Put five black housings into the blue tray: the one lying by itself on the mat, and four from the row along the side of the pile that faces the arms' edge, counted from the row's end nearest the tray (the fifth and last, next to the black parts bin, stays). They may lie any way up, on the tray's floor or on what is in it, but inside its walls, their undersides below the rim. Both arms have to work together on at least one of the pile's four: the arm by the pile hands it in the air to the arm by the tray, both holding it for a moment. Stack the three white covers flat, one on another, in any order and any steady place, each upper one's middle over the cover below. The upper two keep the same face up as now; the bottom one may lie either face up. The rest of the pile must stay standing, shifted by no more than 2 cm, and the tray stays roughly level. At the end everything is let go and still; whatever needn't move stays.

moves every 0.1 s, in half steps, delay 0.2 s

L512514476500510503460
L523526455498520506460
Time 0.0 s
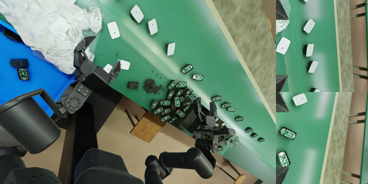C620 R646626174534555576592499461108e571620078 L523630242560558555567500426108e427618165

L530538437495526509462
L530536437497526507476e451470545
L529534438497526507492e453468552
L523538442497526510500
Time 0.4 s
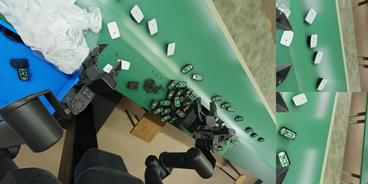C620 R646626174534555576592499461108e571620078 L528635231566561545555502417068e422615169

L529536438498526509500
L530534440498526506500
L530534437497526507500
L529534438498526509500e507490559
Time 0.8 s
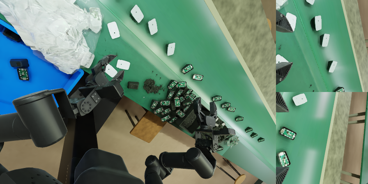C620 R646626174534555576592499461108e571620078 L534642220569566531539503408067e417611179

L530532440498526509500e510492562
L529534444498526509500
L530534440497526507500
L529534441498526506500
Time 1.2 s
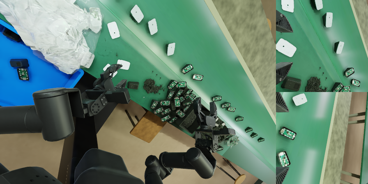C620 R646626174534555576592499461108e571620078 L539649208569570518522503403067e419609188

L527534440499526507500
L529534438498526509500
L528530443497524507500
L520516465499514504500e528500532
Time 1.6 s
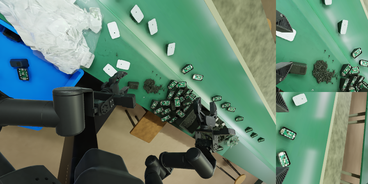C620 R646626174534555576592499461108e571620078 L545656196567574504504502400067e424611196

L514514473500512503500e523498529
L514516476500512503500
L512516472499512504500
L512512476498510503500
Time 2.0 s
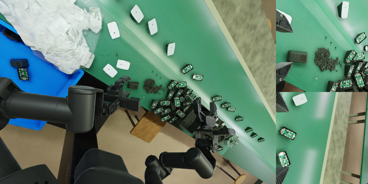C620 R646626174534555576592499461108e571620078 L548660189565576498494502400067e430612200

L509508482499508502500
L508508486499506502500
L508506483499506502500e513496518
L506508487502506501500e512494520
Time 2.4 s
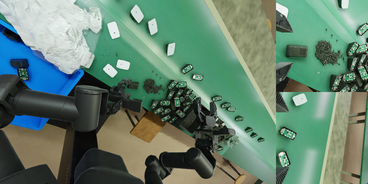C620 R646626174534555576592499461108e571620078 L550662185563577493488500401067e434612203

L505508491502506501500
L506508489
L503504493
L502502494
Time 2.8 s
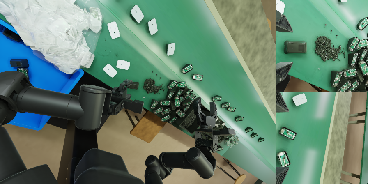C620 R646626174534555576592499461108e571620078 L551663183562578491485501401067e436612205

Le503494510
Le503494510
hold
hold
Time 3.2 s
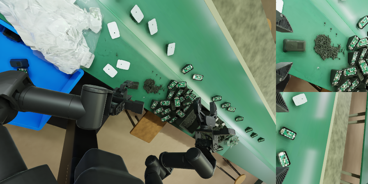C620 R646626174534555576592499461108e571620078 L552663182562578491485500401067e437612205

hold
hold
hold
hold
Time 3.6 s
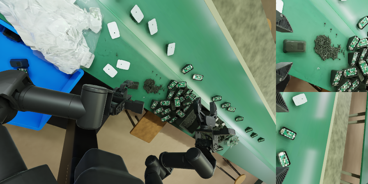C620 R646626174534555576592499461108e571620078 L552663182562578491485500401066e437612206

L510514503500502500500
L519528505
L526538503
L530538498
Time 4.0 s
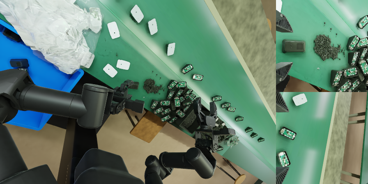C620 R646626174534555576592499461108e571620078 L553666183562578491484501401066e438612206

L528534494
L522530495
L518520494
L514514496
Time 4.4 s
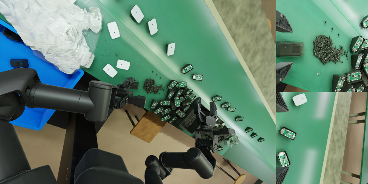C620 R646626174534555576592499461108e571620078 L558673183562578491484501401066e442613206

L508506496500502500460
L504502495500502500460
L502498497500502500460
L501498498500500500460
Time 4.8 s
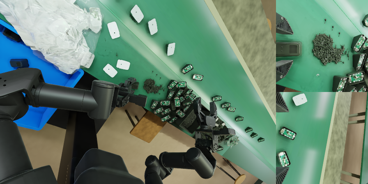C620 R646626174534555576592499461108e571620078 L560675183562578490483501401040e444614206

L501488498500500500463
L501478498498500499463
L504460501498500499463
L503450502
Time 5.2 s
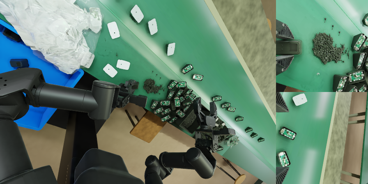C620 R646626174534555576592499461108e571620078 L560673182562578489483500401038e444614206

L507434503
L506426505
L508450506
L508478506
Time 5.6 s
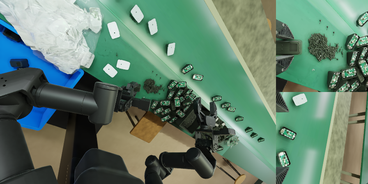C620 R646626174534555576592499461108e571620078 L559663182561579489483499402038e446614206

hold
hold
hold
hold
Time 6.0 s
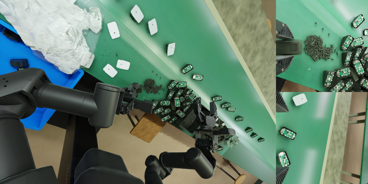C620 R646626174534555576592499461108e570620078 L560660183562578489483500401038e446614206

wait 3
R487506490499502502460 L477500500500506500490
R478512480499504502460 L457502499500512500490
R471516472496504502460 L435506502502516501490
R468520469496506502470 L426506500500518500490
R473516473496506502485 L432506502500516500490
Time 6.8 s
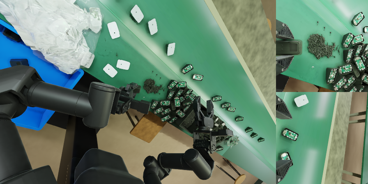C620 R642627172534557575591499459071e567620076 L553660182561577485476500403038e440609210

R470518473498504503493 L430508501502516501490
R470516471498504503500 L427506495500520500490
R468520467496506502500 L418508496500520503490
R477514477 L440508498500514503490
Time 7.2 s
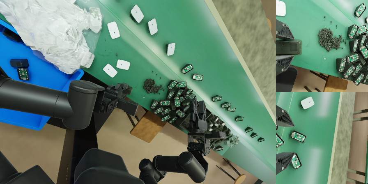C620 R636630166536558573590500456057e560621073 L540660183560577477464501407038e426596216

R475514477498504503500e474492472 L441506497499514502490
R471516472498504503500e469490468 L431504496499516502490
R467518464496506502500 L416510499500518503490
R476514476 L440506495499514502490
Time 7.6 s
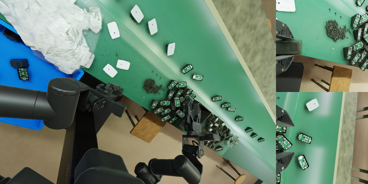C620 R631633162537560571589500454057e553620069 L528660183557577471454501411038e416583219

R475514477496504502500 L437510498498514503490
R471516472496504502500 L429506499499518502490
R462520470498504503500 L415512504500518503490
R473516476e471482469 L439508500500512503490
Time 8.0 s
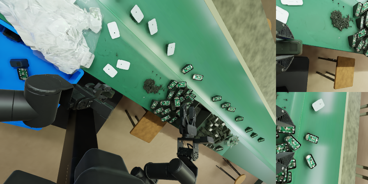C620 R626636157539562568587500451057e546618064 L516660183554576464444501417038e409569219

R474516474496504502500e476480466 L436508503499512504490
R475516467494506501500 L429504502499518502490
R465518470495506503500 L416510509500518503490
R472516478 L438508504500512503490
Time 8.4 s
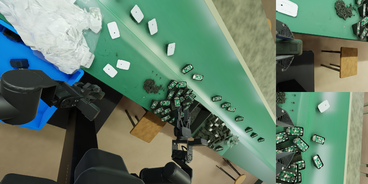C620 R620639151540564566585499448057e539615059 L503661184550576459435501424038e406557219

R473514479498502503500e473472466 L438510510499500504490
R471516472496504502500e468464457 L430506511499494502490
R467520464496506502500 L415510517499490504490
R472516475 L437508508499494504490
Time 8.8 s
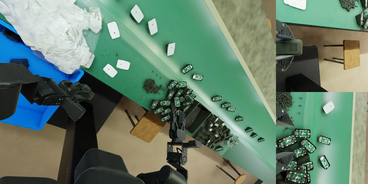C620 R615642147541566563584500446057e532610054 L491661186549576458433502426038e405548219

R470518473496504505500e476462466 L440510514499492504490
R470518471495504503500e481454459 L435508520500488503490
R468522467493504502500 L419514528502486504490
R473518476 L441510517500490503490
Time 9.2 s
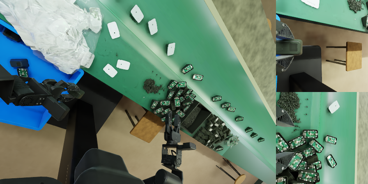C620 R609644142542567561582500443057e526603047 L480662189551577461438501421038e405540218

R472518478498504503500e486454466 L449530513499492504490
R471522472498506503500e490444458 L455548515500492503490
R463534466493504505500 L449560516500490503490
R472526475495502503500 L464540507499494502490
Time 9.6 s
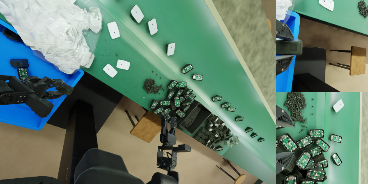C620 R605647137544568558580500440057e522595041 L469668194553578465444501417038e405540217

R476522478493502502500 L475548503
R476526476490502503500e521466471 L483562502
R472528475489502504500e530464465 L484574500
R478524480490498503500 L486552499
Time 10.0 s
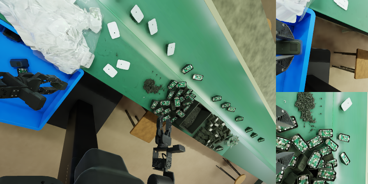C620 R600652133544571554578498438057e520587036 L465678196553578467446501416038e404549217

R478524483489500504500 L491552498
R479528478485500503500 L493560497
R480524484486500502500e538490482 L497562495
R486516492492498501500e545488479 L494548498
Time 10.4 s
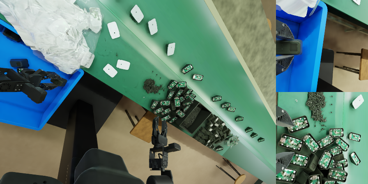C620 R595657128543577547578494438057e525584033 L464690196553578467446501416038e404560216

R486520489490496503500 L496538499
R488520486490500503500 L496532499
R489516491493500502500 L498526499
R492514494494500501500e526498493 L497520500
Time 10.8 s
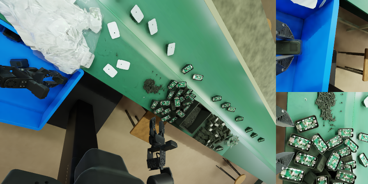C620 R593661125542581542579491439057e530583031 L463699195553578466446501416038e405569215

R494512495e530496491 L497516500
R494510495494498501500 L497516500
R492512494 L498514499
R496508499497500500500 L498514499
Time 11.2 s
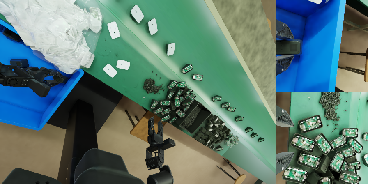C620 R592663124542582539579489439057e533583030 L463702195553578466446500416038e406573214

R495508496497500500500 L498514499
R498506496e521498496 L499508502
Re521498493
hold
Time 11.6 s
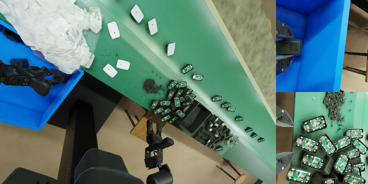C620 R591664124541583538579488440057e534584030 L463705195553578466446500416038e406576213

hold
hold
R509520505 L498500499500500500520
R518538512498502499500 L498500499500500500520
R524544522 L498500499500500500518
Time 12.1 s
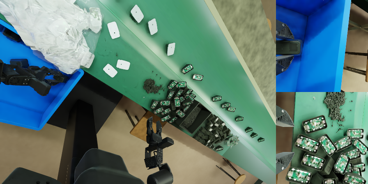C620 R591666123541583537579488440057e536585030 L463705195553578466446500416038e406576213

R524540524 L498500499500500500508
R518530519 L500494500
R513522516 L500488500
R507510511502500501460 L497482500
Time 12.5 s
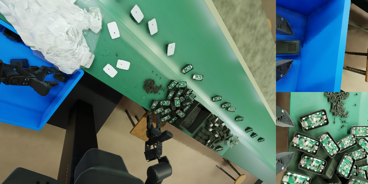C620 R596674126542583536578487439057e539591033 L463704195553578466446501416056e406575213

R503502505502500501460 L497478500
R502498504500500500460 L497476500
R500498503500500500460 L500474500
R500488503500500500460 L500456500
